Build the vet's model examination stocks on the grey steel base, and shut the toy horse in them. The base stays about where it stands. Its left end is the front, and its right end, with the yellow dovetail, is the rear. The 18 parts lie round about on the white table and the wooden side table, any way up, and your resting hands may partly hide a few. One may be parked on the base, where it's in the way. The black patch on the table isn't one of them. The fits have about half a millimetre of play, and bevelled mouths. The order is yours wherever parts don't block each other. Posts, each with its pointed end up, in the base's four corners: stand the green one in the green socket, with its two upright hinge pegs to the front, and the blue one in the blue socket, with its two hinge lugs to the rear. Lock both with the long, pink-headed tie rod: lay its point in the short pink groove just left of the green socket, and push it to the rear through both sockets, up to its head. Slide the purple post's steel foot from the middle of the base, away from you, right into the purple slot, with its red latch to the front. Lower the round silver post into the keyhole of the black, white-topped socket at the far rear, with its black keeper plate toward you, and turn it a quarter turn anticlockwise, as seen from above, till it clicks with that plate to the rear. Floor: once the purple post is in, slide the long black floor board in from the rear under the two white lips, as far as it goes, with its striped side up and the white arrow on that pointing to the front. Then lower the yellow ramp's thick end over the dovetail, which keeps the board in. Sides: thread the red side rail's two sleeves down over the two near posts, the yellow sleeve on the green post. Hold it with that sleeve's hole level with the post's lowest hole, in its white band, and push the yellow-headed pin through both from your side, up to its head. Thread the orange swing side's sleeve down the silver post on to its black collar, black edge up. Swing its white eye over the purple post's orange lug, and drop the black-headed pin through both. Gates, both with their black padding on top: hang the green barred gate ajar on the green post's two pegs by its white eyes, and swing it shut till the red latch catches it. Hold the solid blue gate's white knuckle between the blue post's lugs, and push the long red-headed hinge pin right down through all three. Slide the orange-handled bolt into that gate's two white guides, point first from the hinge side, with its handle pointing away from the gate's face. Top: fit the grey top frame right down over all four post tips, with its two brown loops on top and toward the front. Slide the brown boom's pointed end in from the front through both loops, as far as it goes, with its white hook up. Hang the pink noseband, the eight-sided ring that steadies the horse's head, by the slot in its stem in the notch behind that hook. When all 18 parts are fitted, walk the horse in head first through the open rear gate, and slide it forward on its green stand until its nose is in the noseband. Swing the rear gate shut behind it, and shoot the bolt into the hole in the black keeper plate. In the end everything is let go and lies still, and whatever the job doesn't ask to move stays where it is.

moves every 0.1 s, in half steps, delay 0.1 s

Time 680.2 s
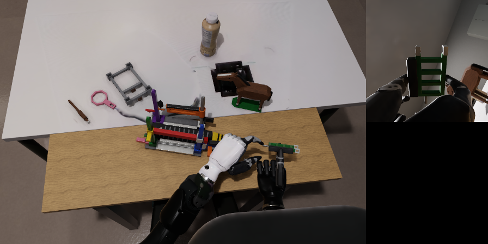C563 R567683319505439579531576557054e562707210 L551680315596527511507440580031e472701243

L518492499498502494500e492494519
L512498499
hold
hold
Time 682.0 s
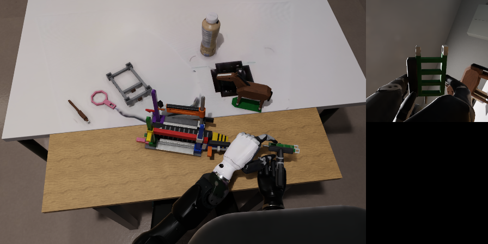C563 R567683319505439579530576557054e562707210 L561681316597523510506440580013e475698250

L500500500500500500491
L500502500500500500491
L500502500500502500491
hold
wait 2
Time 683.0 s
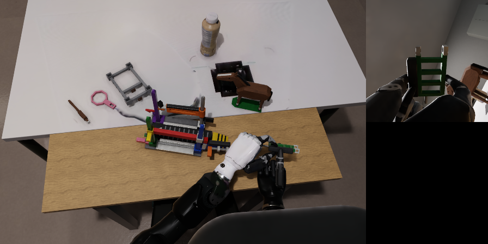C563 R567683319505439579531576557068e562707210 L561681316597524510507440580013e475698251

R500500500500500500505 L502496498
L502494498
L502496498
hold
R501510490
R499516482
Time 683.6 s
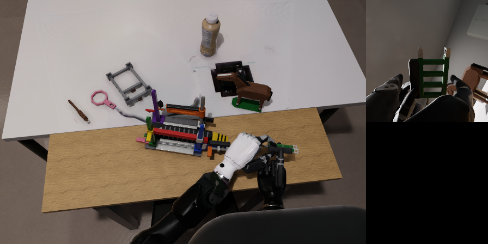C563 R567683318504438578531576558071e562706209 L561681316597524510507440580013e475698251

R500522478
R499518484
R501516486
R499514486
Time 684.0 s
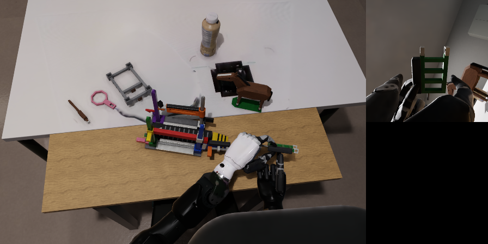C563 R567685315504438578531576558071e562706206 L561681316597524510507440580013e475698251

R499516486
R499518486
R499516486
R499516488
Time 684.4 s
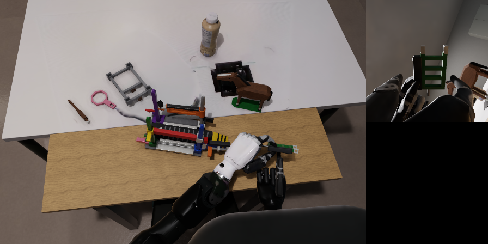C563 R567687313504438578531576558071e562705203 L561681316597524510507440580013e475698251

R499510492
R500508496
R500504498
R500504498
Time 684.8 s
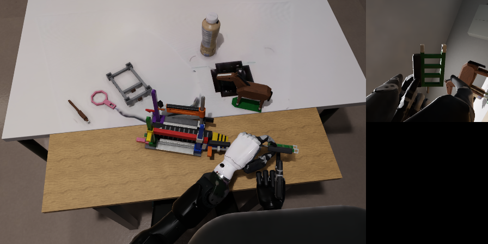C563 R567688312504439579531576557071e562705202 L561681316597524510507440580013e475698251

R500504498
R500504498
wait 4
R515488489505504486500
R532474478508506473500
R534474477508506471500 L477516490497496510491
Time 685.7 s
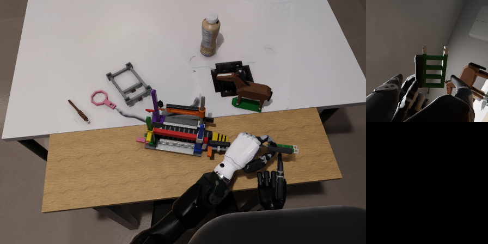C563 R568686310501436577538572559071e563705201 L561681316597524510507440580013e473698250

R532476480508506473500 L451532480496494520491
R525480484506506476500 L438542477494492524491e438516473
R523478488506504476500 L434542475490492521491
R521476488508504477500 L436534467491496517491
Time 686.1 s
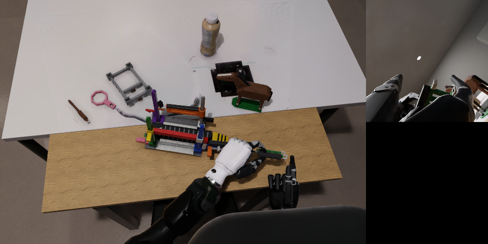C563 R573681307492433574553560560071e568704198 L550687311592538512512446583013e465701245

R521476488508504475500e509498493 L435532465489496515491
R515486493503502484500e498498494 L457524481493496510491e483514455
R512488495503502486500 L460518475491498507491e492516447
R510482495506502480500 L453514462484500505491
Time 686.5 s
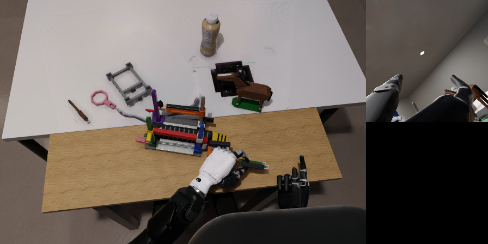C563 R575678305485432572560552561071e570704197 L542691306588546510515451586013e458703238

R514480495506504476500 L439514457482500505491
R512486497503502484500 L454516478488498505491e487510455
R510484499505502484500 L458508473488502501491e496510452
R510480499508502479500e502502504 L457500457480506496491
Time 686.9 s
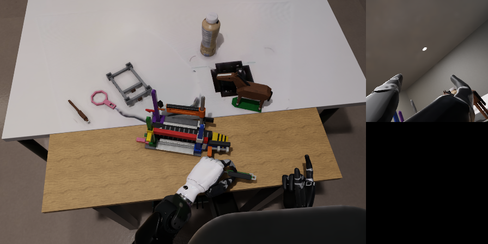C563 R577675304476432569568540562071e572704197 L532693298588548502518463591013e453704229

R514478501508504477500e502502506 L448498450478506496491
R514482505506504478500 L435504461480504500491
R509482509506504478500 L429506464482506501491e469498457
R511480511506504476500 L426508468482506503491e471498458
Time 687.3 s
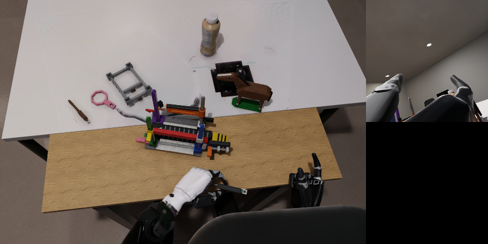C563 R579672305468433567574527561071e573704199 L521693289588547490524476594013e447704223

R511478513508504475500 L423508482484500503491
R513478513508504475500e510506523 L420512494488498505491
R513478515508504477500e506506525 L418516500489496507491
R507486511505502486500 L448512500494498506491e483496485
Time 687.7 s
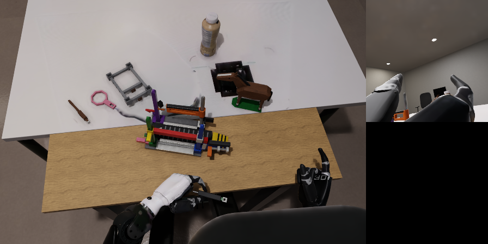C563 R581668306460436565579512560071e576705201 L508694287587547485525484596012e441703218

R505486510505502486500 L449508506495496508491e491498489
R507482513506504478500 L441504513496494506491
R509476515506504476500 L426506518495492508491
R509474515508502477500 L420510522497492510491
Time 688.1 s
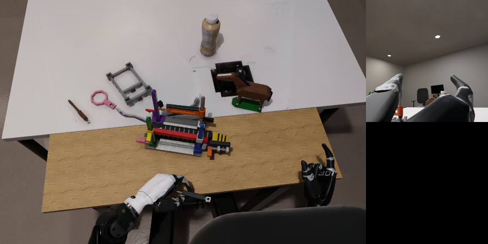C563 R581666309453440564581499559071e578705205 L496696289585551486522489597012e435701217

R509474513508502475500e516502525 L422508526497492510491
R509476513506504474500e514502523 L423506530497492510491e469486510
R509476513506504476500 L429502539497492508491e477488518
R507476513506504476500 L434500545498492506491
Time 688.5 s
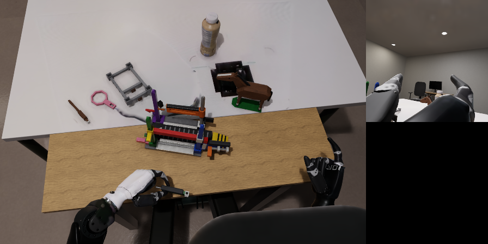C563 R582662310446445563581485557071e582705208 L483697294583554489518493598012e428698219

R507474513506504474500 L436500549497492508491
R507474513506504474500 L438498553498492506491
R507474513506504474500 L441494556498494504491
R507474513506504476500 L443492558500494504491
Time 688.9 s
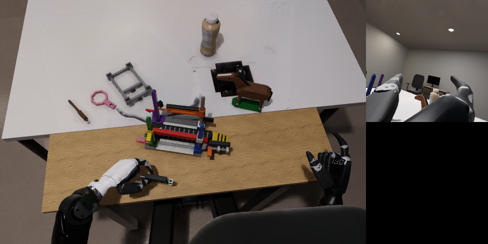C563 R583658312439452563579470554071e587705212 L472697303582556491514496599012e423695225

R507474513504504476500 L447490562500492502491
R507474511504504474500 L449488564498492500491
R507472511506504474500e522496522 L451488562498494500491
R507472511506506474500e520496524 L455482565500494500491
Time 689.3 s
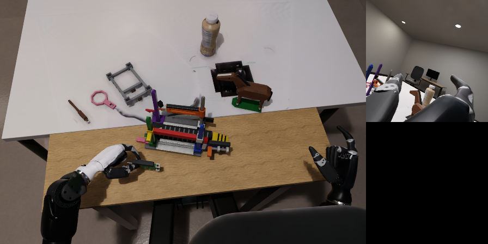C563 R584655315433463564573454550071e593704216 L461696315582557494509498600012e420691234

R507472511506506476500 L457480567500492498491
R507472511506506476500 L459478567500494498491
R507474513506506474500 L460476569500494498491
R507474515506508474500 L464472571500494496491
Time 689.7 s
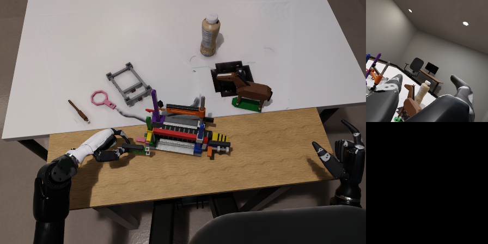C563 R585651317430472566567441546071e598702219 L454693328583555496504500600012e418686244

R509474515504508476500 L468470570498494494491
R510472521506510472500 L480478545
R512468525507512466500 L492486519
R514466531507512466500 L498496504
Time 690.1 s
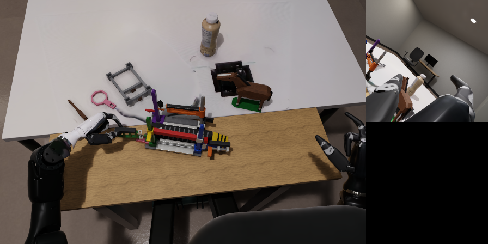C563 R587647321430484570557428540071e604700224 L451690335585553498502500600012e418682251

R517466533507514466500
R517468535508514469500
R516470531506512472500
R514474525506510478500
